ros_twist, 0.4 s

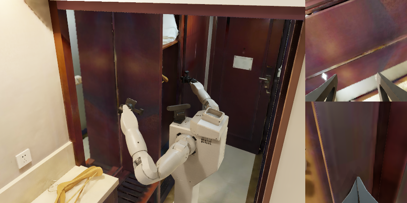R 505 -1016 246, 90 -44 0, -44 -90 -1, 0. L 389 198 421, 32 -92 -24, 23 32 -92, 54. Base. Head -43 18. Camera -548 1619 1196, 43 -81 -40, -88 -47 0

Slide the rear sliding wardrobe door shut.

right_twist: {linear: {x: 0.018, y: -0.003, z: 0.002}, angular: {x: 0.01, y: -0.01, z: 0.00}}
right_gripper: {position: 0.000}
left_twist: {linear: {x: 0.000, y: 0.000, z: 0.000}, angular: {x: 0.00, y: 0.00, z: 0.00}}
left_gripper: {position: 0.055}
cmd_vel: {linear: {x: 0.000, y: 0.000}, angular: {z: -0.010}}
head: {pan: 0.00, tilt: 0.00}
